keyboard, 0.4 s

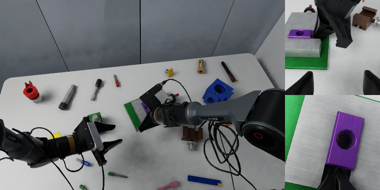R 36 680 357, -20 87 44, 78 -13 61, 0. L -90 606 250, 82 42 40, 45 -2 -89, 52. Camera 710, 0 83 55, 100 0 0

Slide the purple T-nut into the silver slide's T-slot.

R> d6 f1 s11 L> x1
